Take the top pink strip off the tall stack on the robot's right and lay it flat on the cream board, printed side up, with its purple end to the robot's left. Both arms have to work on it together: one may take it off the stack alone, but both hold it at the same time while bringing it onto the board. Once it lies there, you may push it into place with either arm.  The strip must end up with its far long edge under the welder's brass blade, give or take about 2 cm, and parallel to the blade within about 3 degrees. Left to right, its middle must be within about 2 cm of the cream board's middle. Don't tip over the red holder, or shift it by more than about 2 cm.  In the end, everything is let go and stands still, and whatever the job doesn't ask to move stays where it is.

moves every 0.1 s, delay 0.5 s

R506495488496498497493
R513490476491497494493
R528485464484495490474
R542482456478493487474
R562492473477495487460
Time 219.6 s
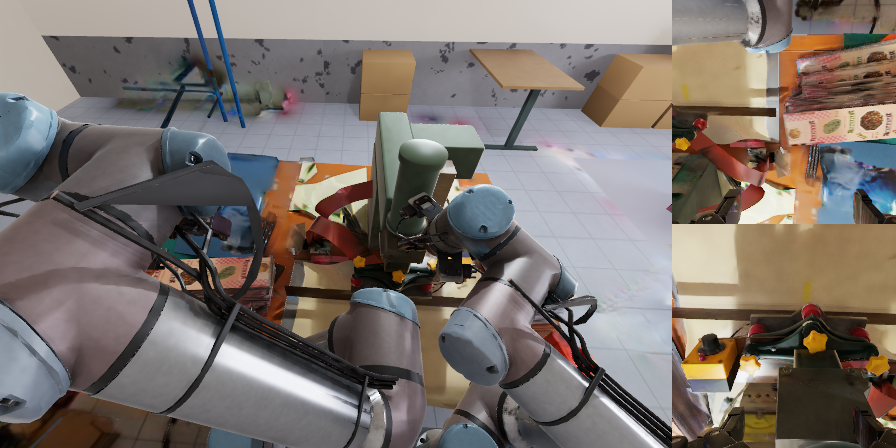C545 R549633364505587549400502506088 L433595342505588547400501508088

R578503492478496488460
R586518517486499492460
R589530536493501496460
R589539547501502500460
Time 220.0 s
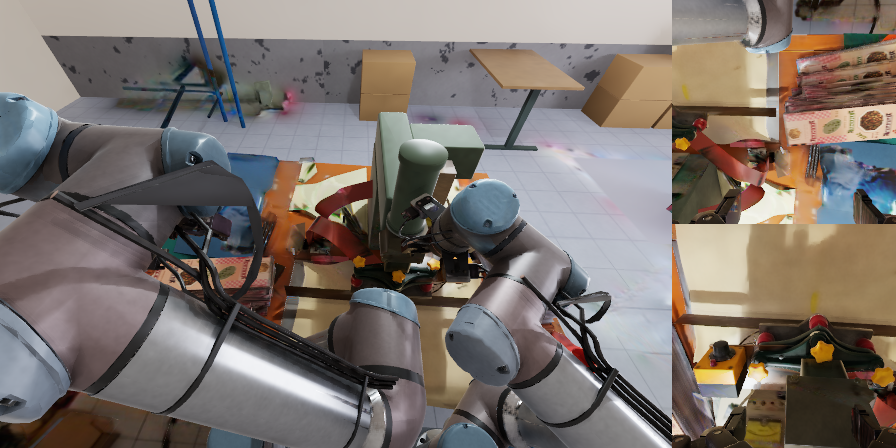C545 R552632359508590543400507504083 L433595342505588547400501508088

R589546552506503502465
R591550552511503503471
R592553550515503504479
R595554544518502505489
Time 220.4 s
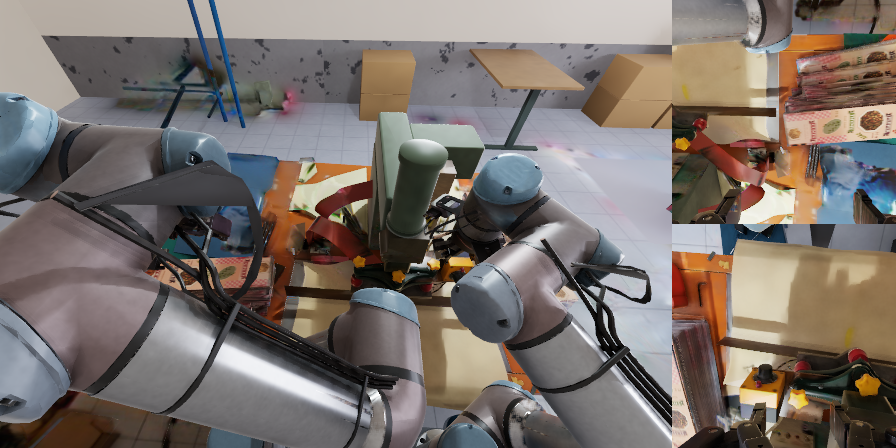C545 R569632356516595527401517498049 L433595342505588547400501508088

R597555539520501505500
R599555532522500505500
R600555526523500505500
R602554518525499504500
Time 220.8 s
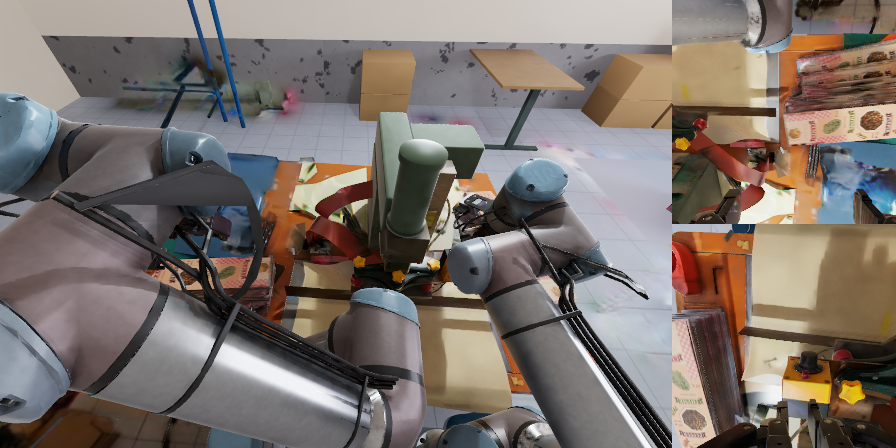C545 R590642369515594530401516501016 L433595342505588547400501508088

R603553512525498504500
R604552504526497503500
R604551498526497503500
R604550490527496503500
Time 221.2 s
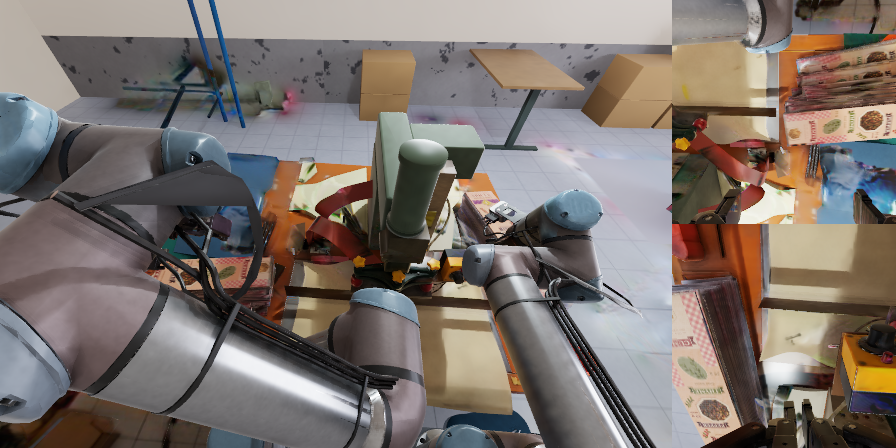C545 R612655379511589544401511505009 L433595342505588547400501508088

R604549485527495502500
R600546480526495502500
R596542477525495501500
R585536476522495500500
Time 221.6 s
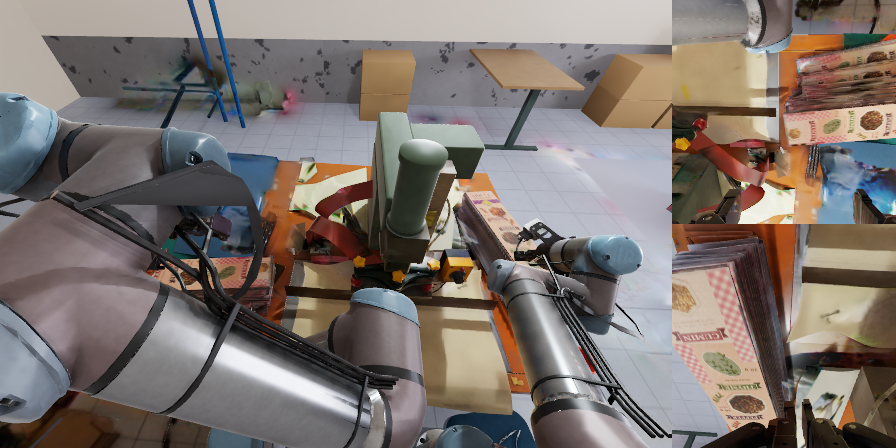C545 R637668383507578562400505505009 L433595342505588547400501508088

R575532476520496500500
R559525479516496500500
R546520482513497500500
R530513488508498500500
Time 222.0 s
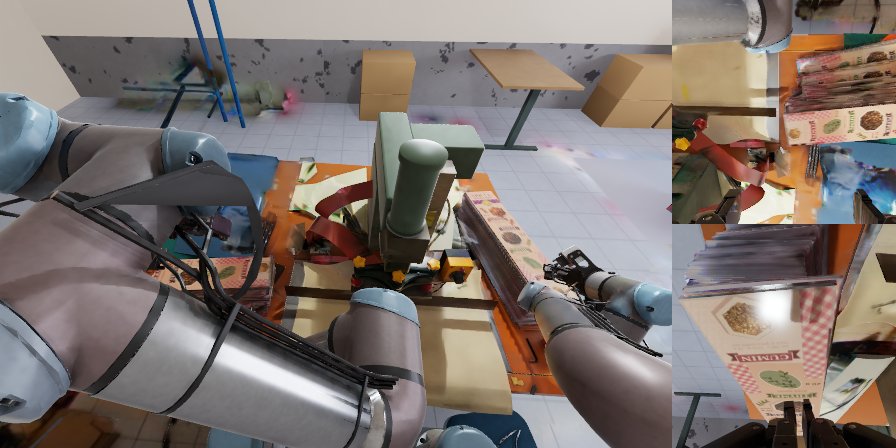C545 R662680381503563578400502502009 L433595342505588547400501508088

R519508492505499500500
R510504496
R505502498
R503501499
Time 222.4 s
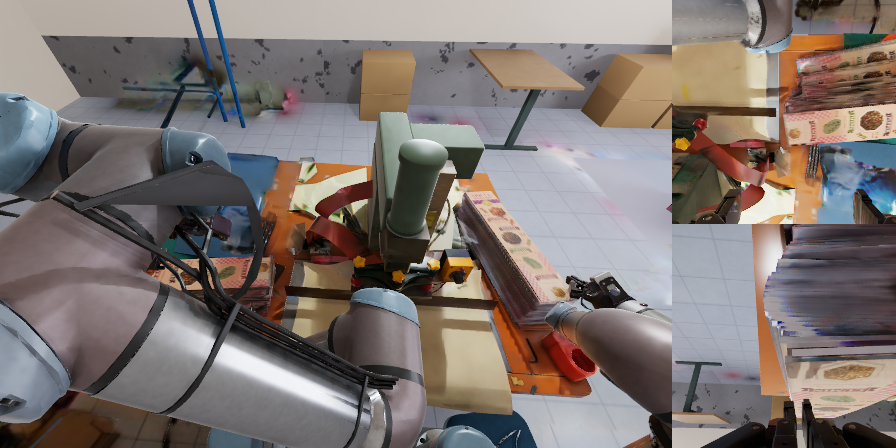C545 R680688376500549587400501499009 L433595342505588547400501508088

hold
hold
hold
hold
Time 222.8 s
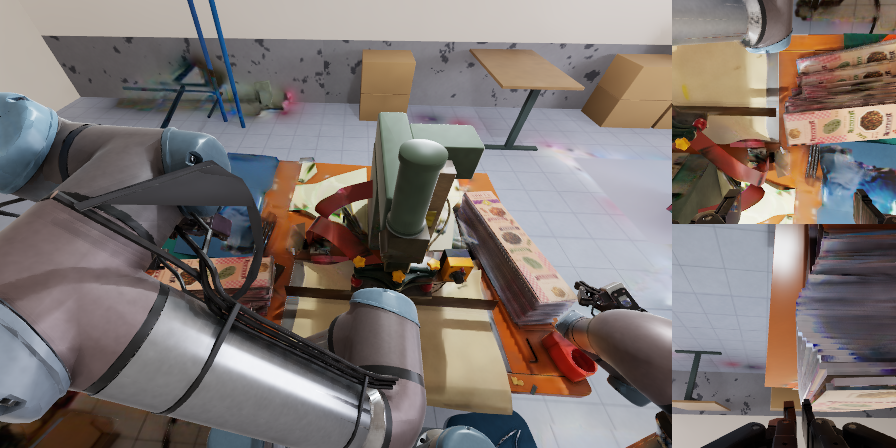C545 R686690374499544590400501498009 L433595342505588547400501508088

hold
hold
R498502510
R496504520
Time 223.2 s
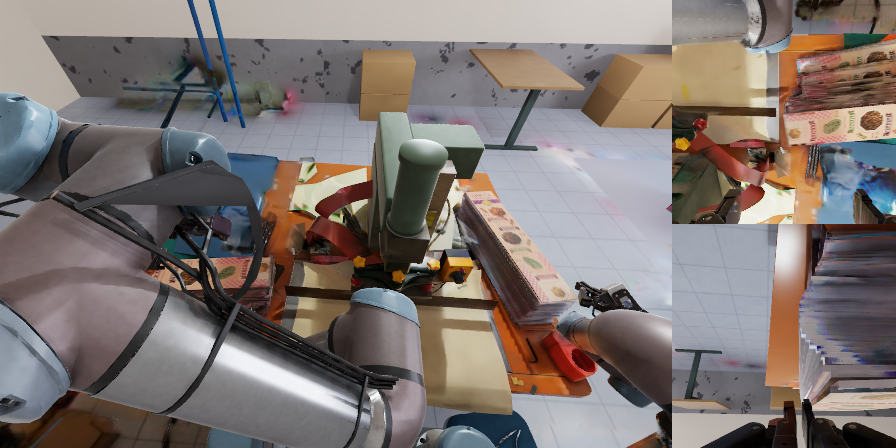C545 R686691373499544590400501498009 L433595342505588547400501508088

R494505523
R492505523
R489504513
R486502503
R483502494
R479501487
R477498483
R476498480
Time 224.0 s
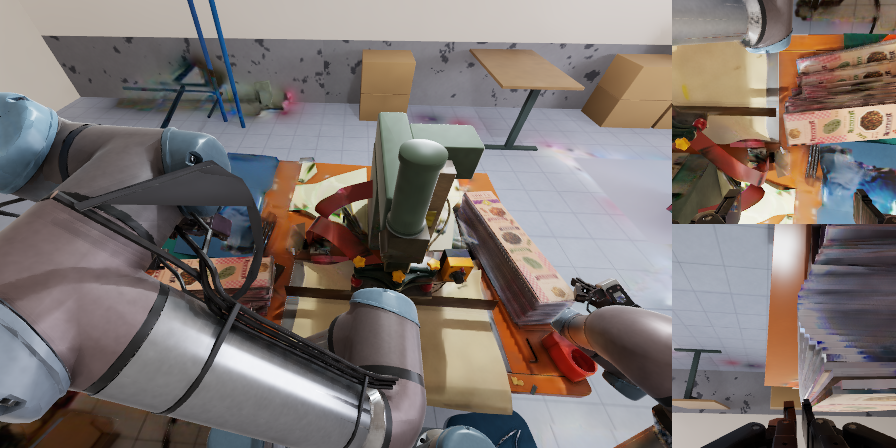C545 R685691378499544590400501498009 L433595342505588547400501508088

R475498479
R475498478
R477498480
R480498482
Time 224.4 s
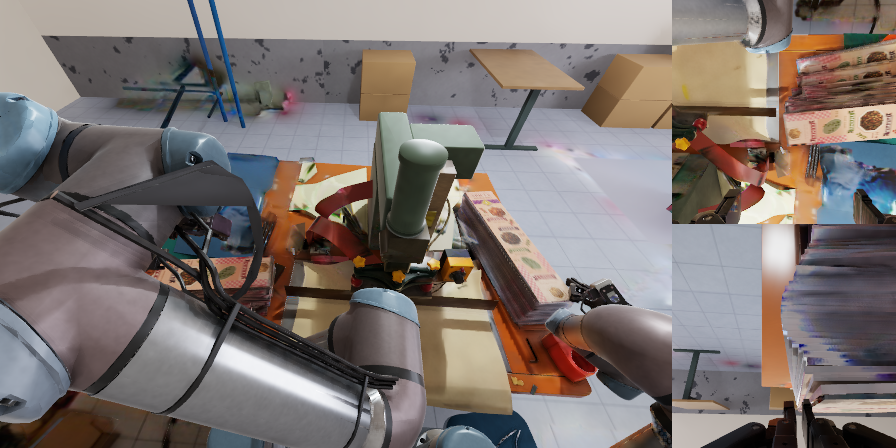C545 R682692377498544590400501498009 L433595342505588547400501508088

R486498487
R491499492
R494499495
R497499497
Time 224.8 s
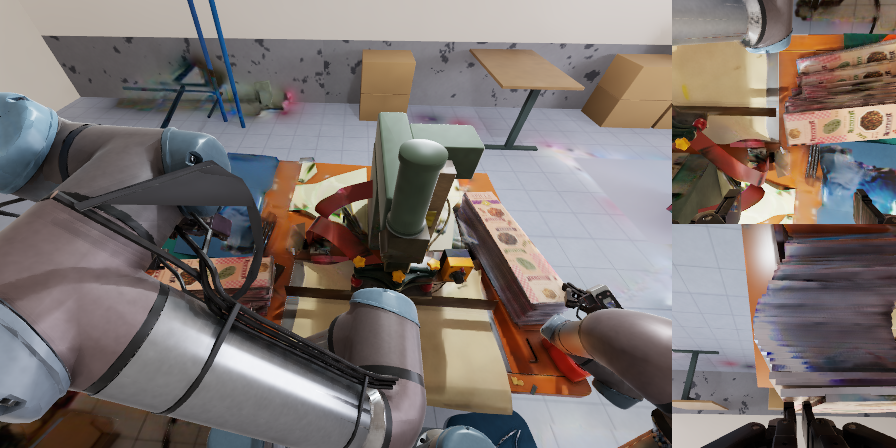C545 R676692373498544590400501498009 L433595342505588547400501508088

R498499498
R499499499
hold
hold
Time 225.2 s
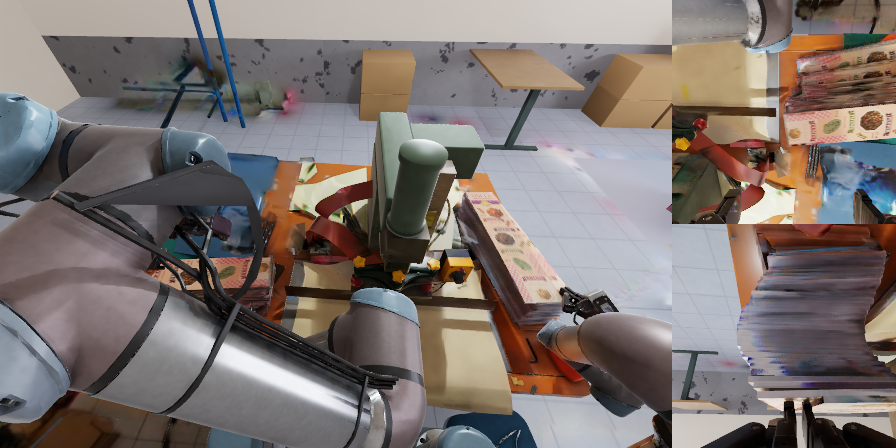C545 R672692369498544590400501498009 L433595342505588547400501508088

hold
R493493499499501493500
R486488498498501486500
R471485500497502479510
R458483503496503473510
R447483506496503470524
R439482508496503467524
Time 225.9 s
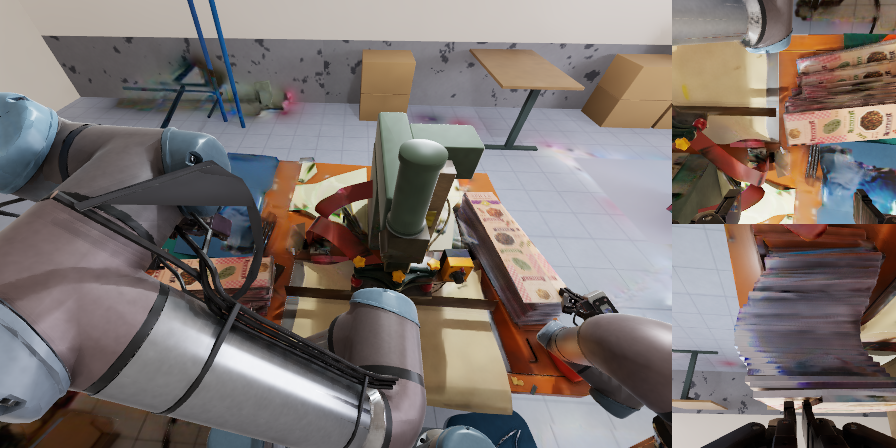C545 R672692369499544590400501498009 L433595342505588547400501508087

R437478508496504464540
R436475507497504462537
R441488504495504459532
R445503502494505456524
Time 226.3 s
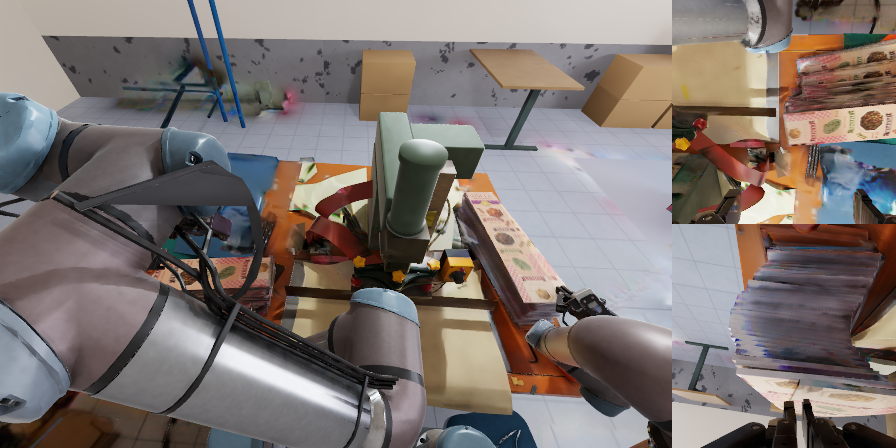C545 R664688369508546589402520499012 L433595342505588547400501508087

R457523501492506455517
R468537501491507454500
R484539498490507454500
R496535496490507455500
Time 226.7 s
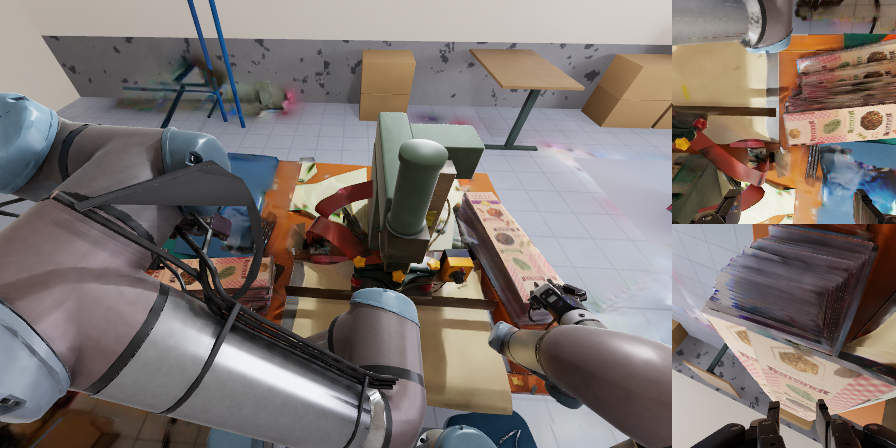C545 R651684371523544587411545500036 L433595342505588547400501508087

R507524493492507459500
R513515491493506463500
R515507491495505470500
R516503491496504476500
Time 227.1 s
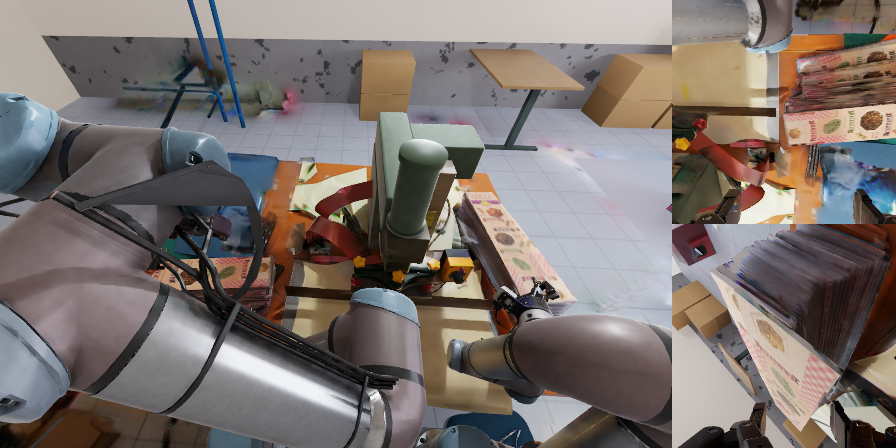C545 R640688372542537583433575500056 L433595342505588547400501508087

R512501494497503484500
R508501496498502490500
R504501498499501495500
R502501499
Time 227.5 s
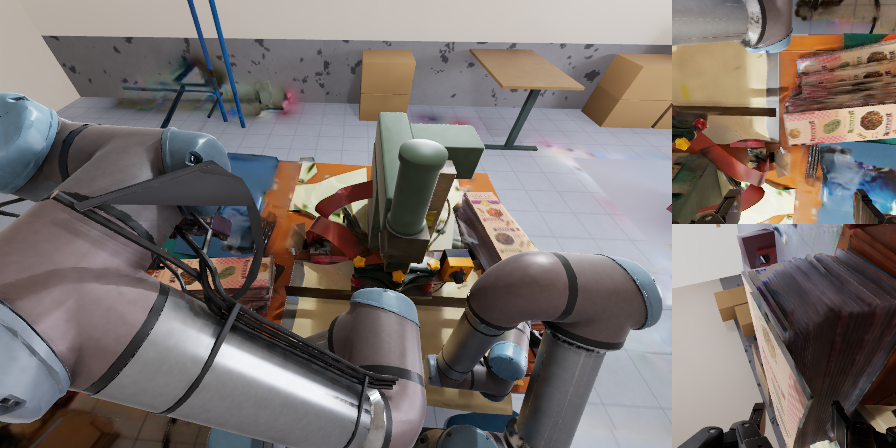C545 R640694371558525578463593497056 L433595342505588547400501508087

hold
hold
hold
hold
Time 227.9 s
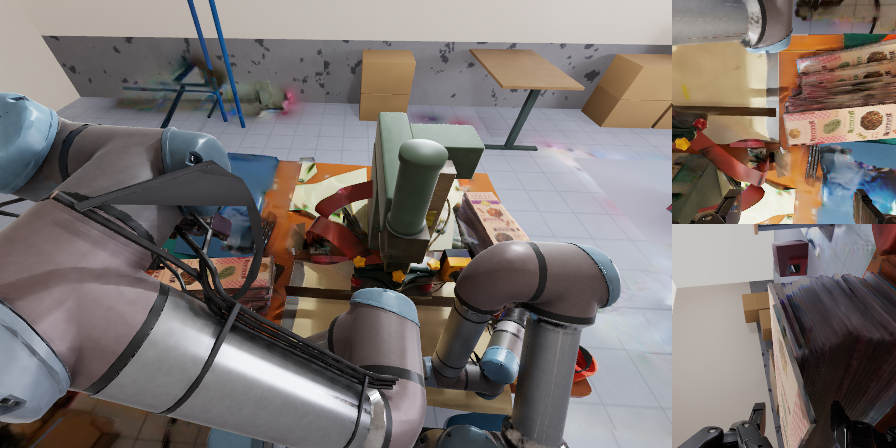C545 R643694369563517576478598496056 L433595342505588547400501508087

hold
hold
hold
R500497501500500500460
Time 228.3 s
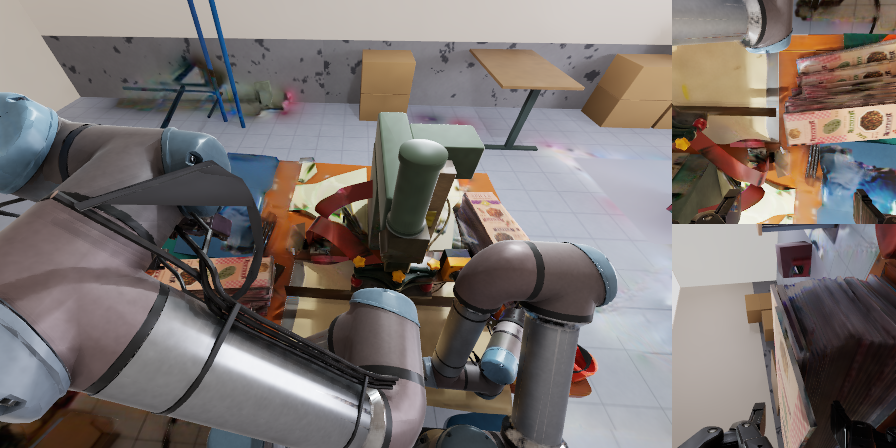C545 R644694369563517576480598496056 L433595342505588547400501508087

R500494501500500500460
R501490502500500500460
R501487502
R501487502500500500460
R501486502500500500468
R501486501500500500484
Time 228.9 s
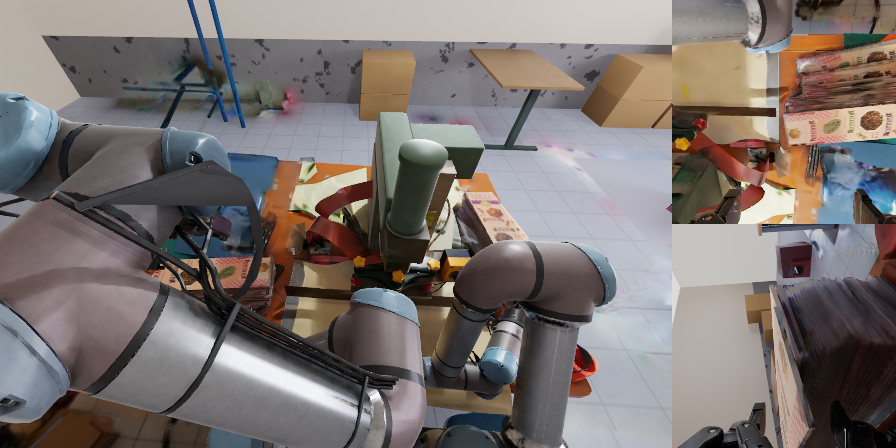C545 R644694369563517575480598495056 L433595342505588547400501508087

R502486500500500500484
R505480496500500500487
R509474491500500500495
R512469488
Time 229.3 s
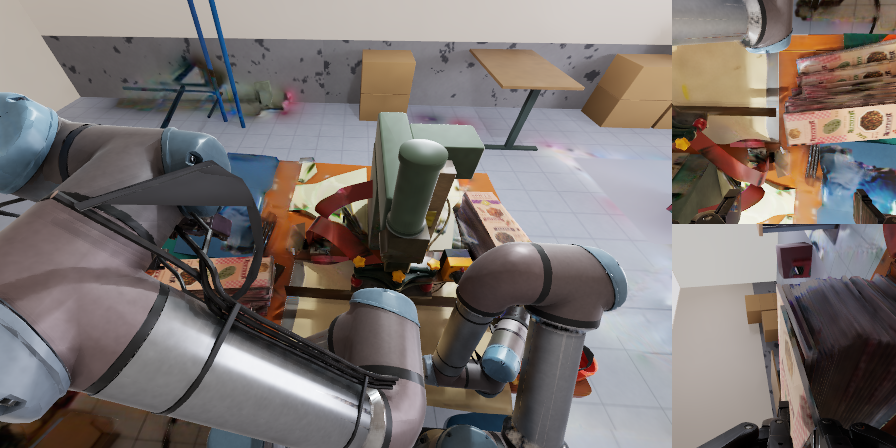C545 R644692370564517575480598495017 L433595342505588547400501508087

R514465485
R511472488
R507480491
R504489495
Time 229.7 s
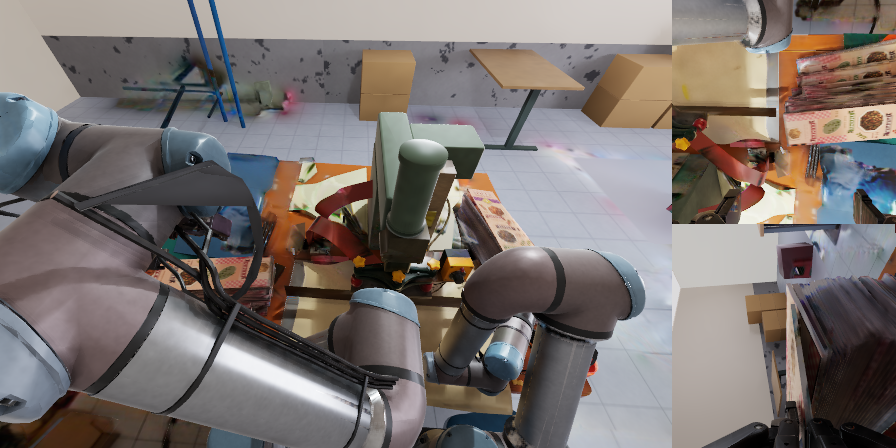C545 R645688370564517575480598495005 L433595342505588547400501508087

R501494497
R500497499
R500498499
hold
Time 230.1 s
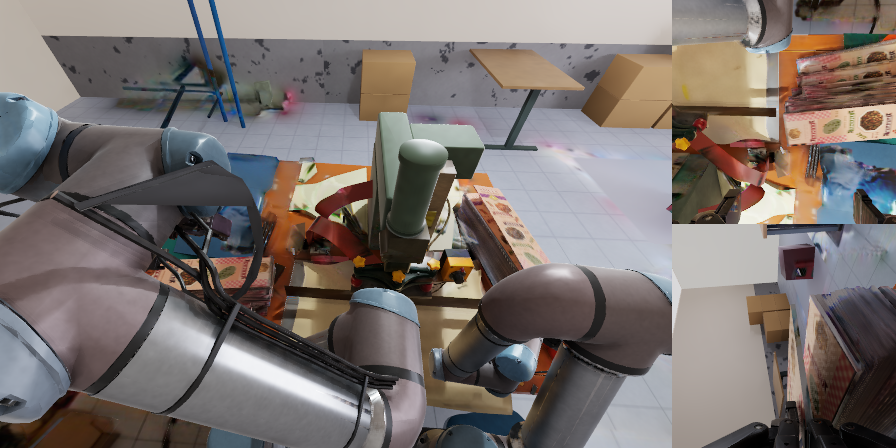C545 R648681367564517575480598495005 L433595342505588547400501508087

hold
hold
hold
hold
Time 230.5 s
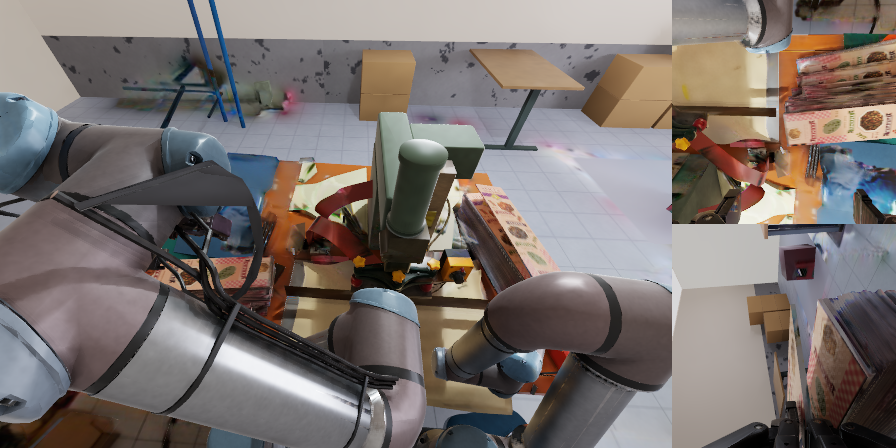C545 R648679366564517575480598495005 L433595342505588547400501508087

R504492496499498501496 L502505503498502500500
R507483491497496502496 L504510506496504501500
R513471483495493504496 L509522512491509502500
R517461476494490505496 L512532517486513503500
R524449467492487507496 L522549524481519506493
R529439459490485508496 L530563530477524508493
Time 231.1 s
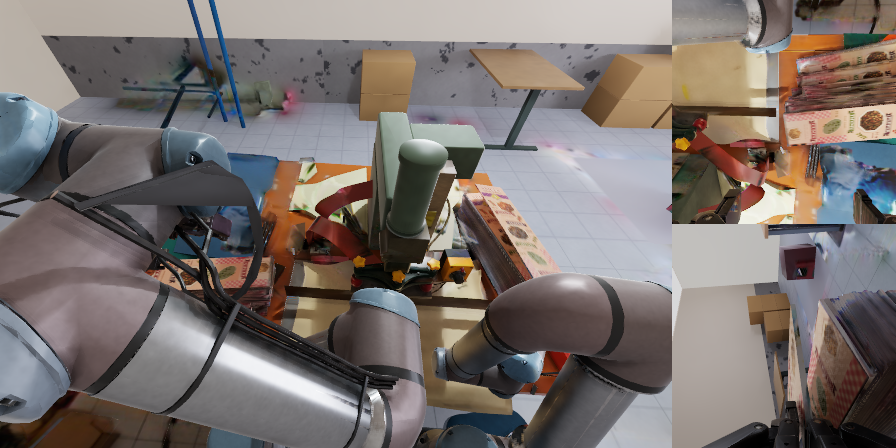C545 R648679366564517575480598495005 L433595342505588547400501508087

R534431449488483509496 L540576533475527511490
R538425441487482509496 L548585533475529513490
R541423433486482509496 L555589530478529515491
R543422428486482509496 L560591525481528516493
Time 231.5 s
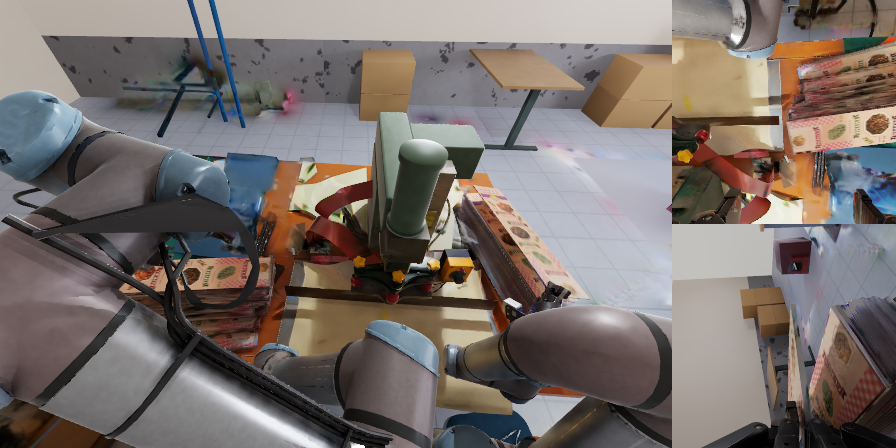C545 R651673363559521578477597490005 L435599344507591540401501514087

R545424424486483508496 L564591519485527517491
R547426421486483507496 L567591514488527518492
R548431418487484506496 L570590508492526518491
R550435416487484506496 L571589504495526519492
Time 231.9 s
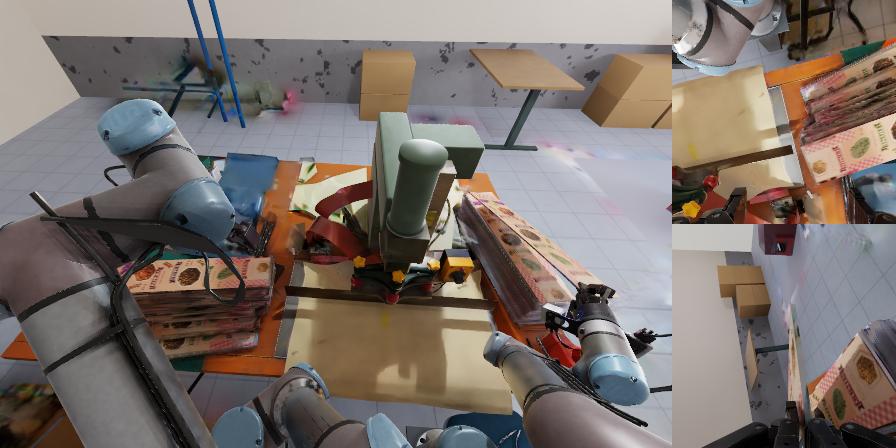C545 R660659352546534582473594477005 L443616351506598520406499535079

R551443413487484505496 L573587498499526519491
R552449411487484505496 L574585493502526519493
R550460407488482505496 L576582487506527518493
R549470404488481505496 L577580483510528517494
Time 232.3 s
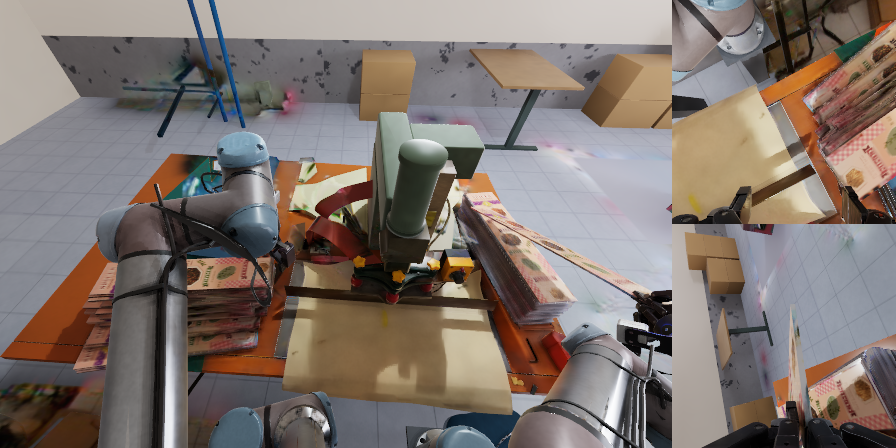C545 R671642335531547582472587461005 L457638356495600505418493556072

R534497408490476507496 L579576476514529516500
R521522412491472509496 L579573470517530515500
R493548439493470511496 L579566462521532513500
R471567463495470513496 L578560455523534511500
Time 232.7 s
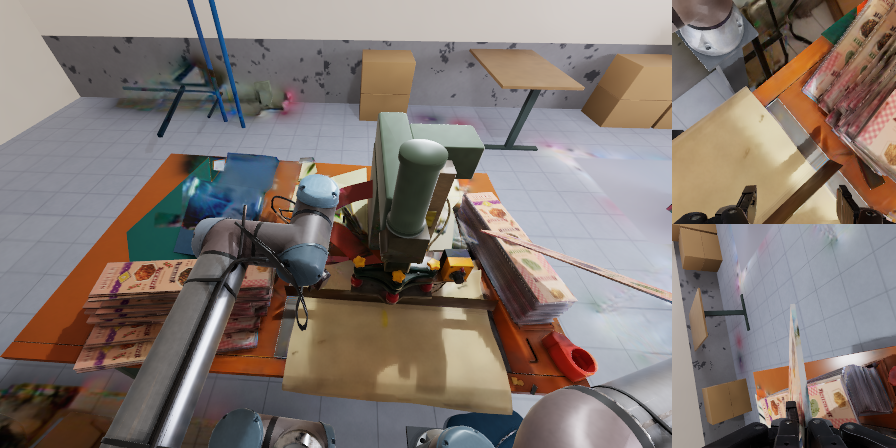C545 R684628315518558579474581447005 L475659357481598506434483573064

R451576491497472514496 L572548447526535507500
R438580511498474514496 L566538441527537503500
R430579526498476514496 L554523440525535499500
R426577535497478514496 L544512440523533496500
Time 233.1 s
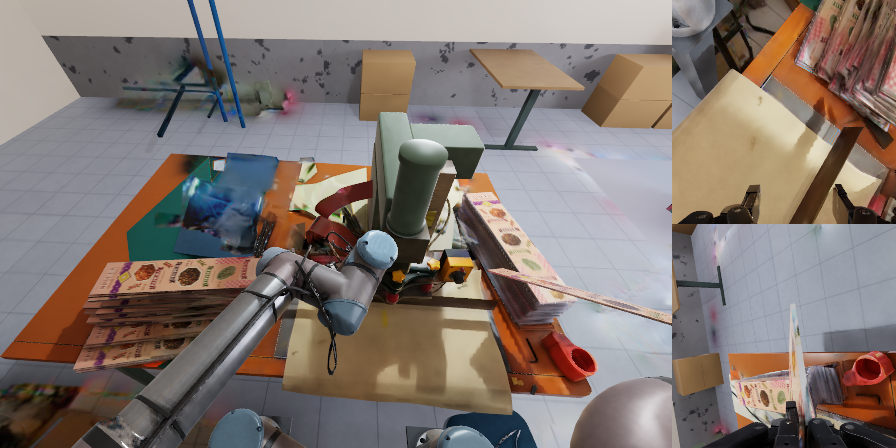C545 R694626293500566575481573435005 L494677352471593521456467584060

R423573541497479513496 L531502447519529495500
R422571545497481513496 L522496453516524494500
R422570548497482513496 L513494467511517495500
R422569550497483513496 L507495478507511497500
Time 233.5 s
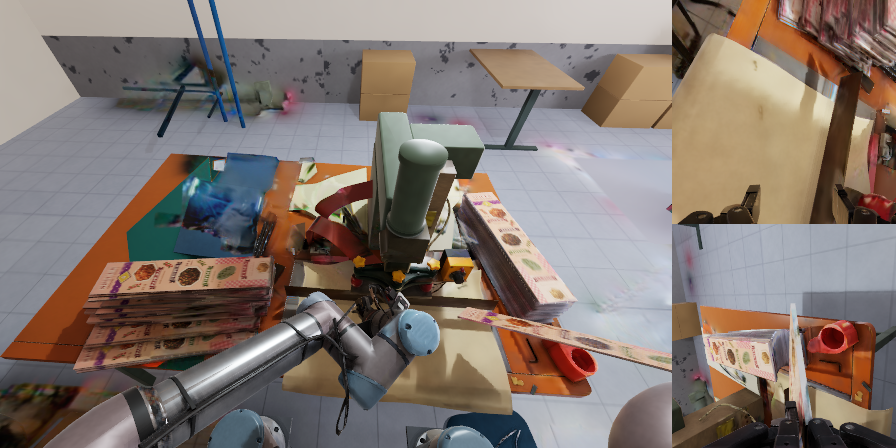C545 R684643288476568570490570429005 L512690341474584548484447583060

R423568552498484513496 L503497488503506498500
R423567553498486514496 L501498494502503499500
R425565552500488514496 L501499497
R428563551500489514496
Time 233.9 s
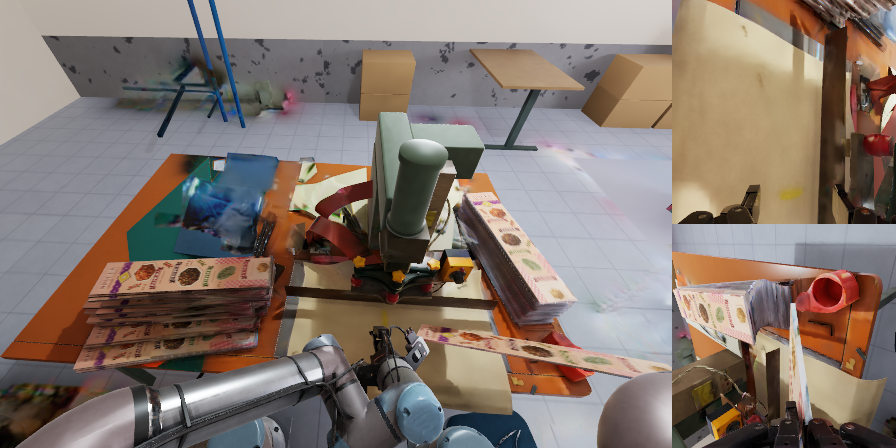C545 R666661298457565562495567426005 L521692328492575566502434575060

R434558547501492513496
R441554544501493512496
R450546537502496511496
R458540532502497509496
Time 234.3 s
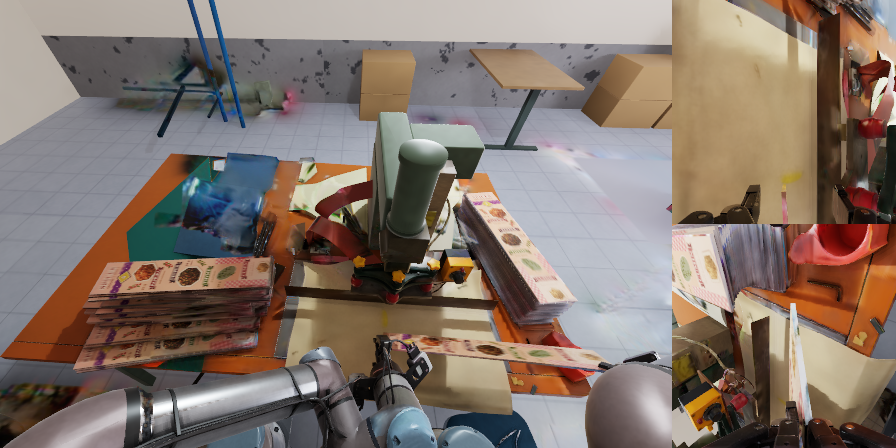C545 R648677310442560554498565424005 L522691324498572569505431572060

R471528522502498507496
R481518514501499504496
R489510508
R494505504
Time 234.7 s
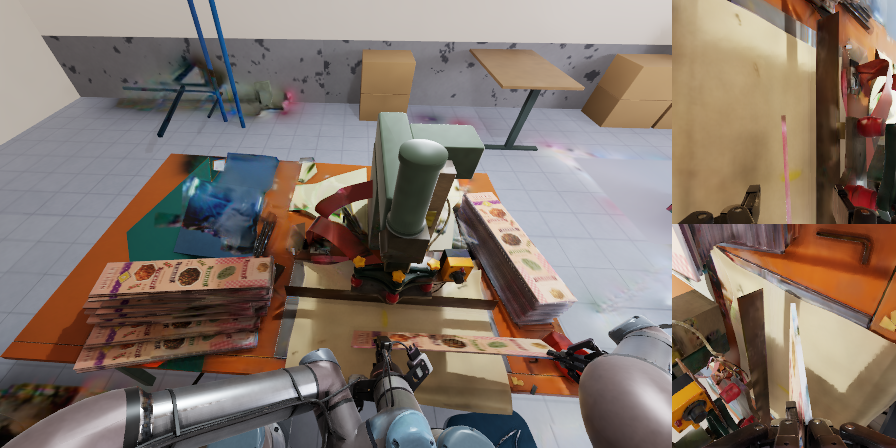C545 R632692322432553550496566425005 L522690323499571570506430571060

R497503502
R499502501
hold
hold
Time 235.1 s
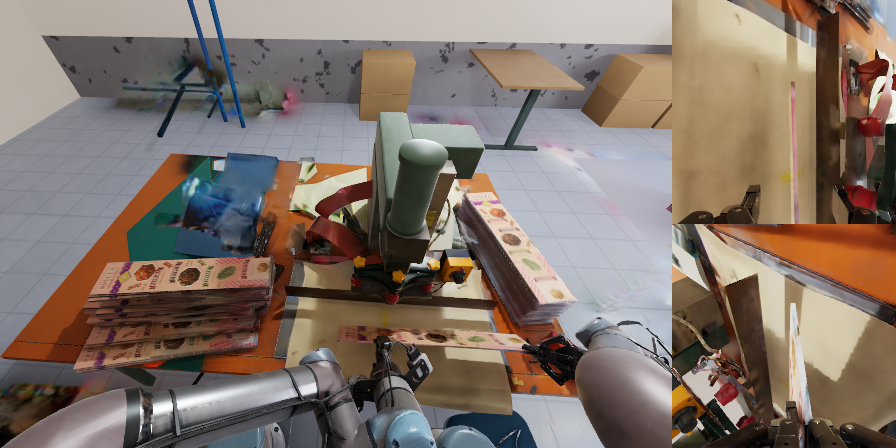C545 R624699328428548550494567426005 L522690323499571570506430571060

hold
hold
hold
hold
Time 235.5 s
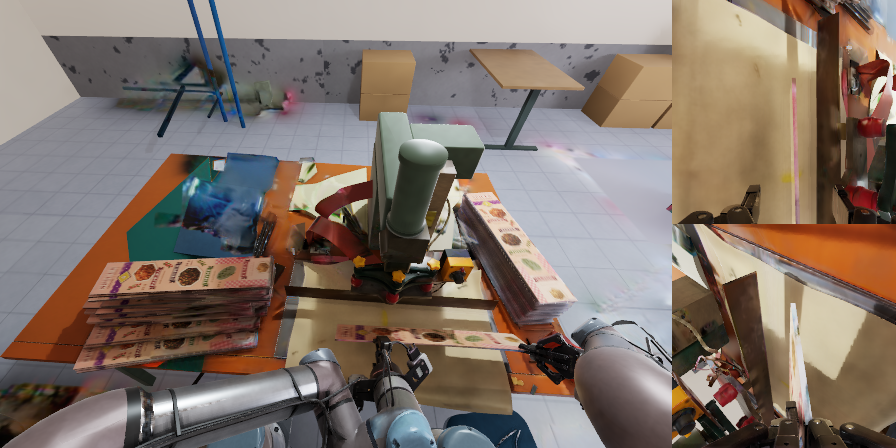C545 R623700329427548549493567426005 L522691324498572570506430571060

L500506506
L501512512500500498500
L501521521499500497494
L501528527499500497494
L500531529499500497486
L500531529500500498486
L500528526500500499464
L499525522500500499466
L499519516500500500460
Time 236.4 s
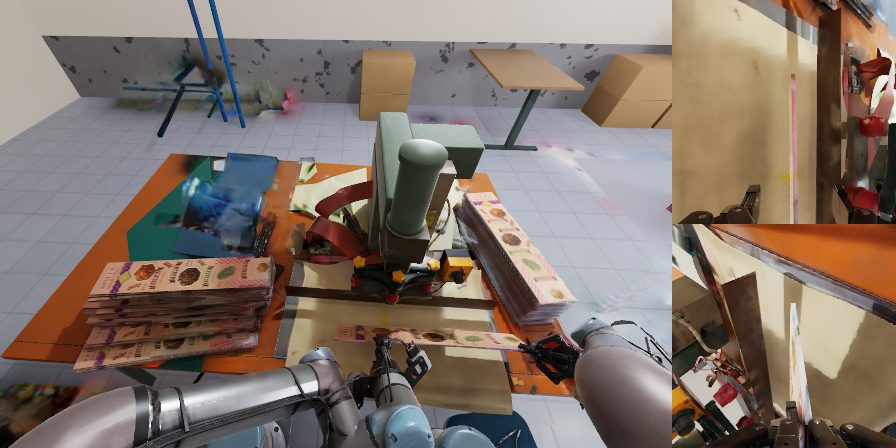C545 R623700329427548549493567426005 L522693326500572570504430572060

L499513511500500500460
L499509507500500500465
L499506505500500500478
L499504503500500500488
